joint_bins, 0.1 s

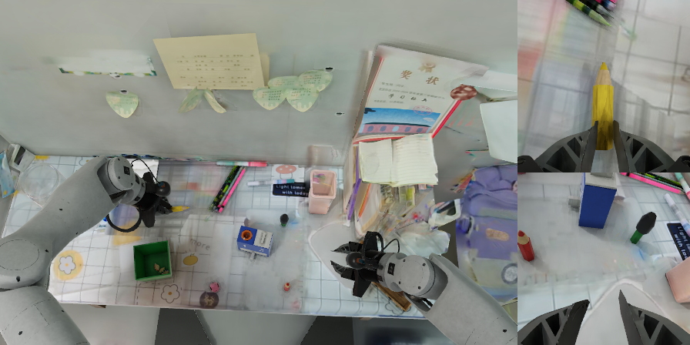R joints -4 -3 -31 -116 32 4 27, 338 -197 122, 32 59 -74, 95 -23 22, 29. L joints 11 -43 26 -64 -42 9 -50, 474 241 43, 5 -36 -93, -98 -18 2, 15. Camera 66 -32 1227, 41 2 -91, 4 -100 -1

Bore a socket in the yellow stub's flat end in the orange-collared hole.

128 125 128 128 127 126 128 92 128 129 127 127 128 127 126 0
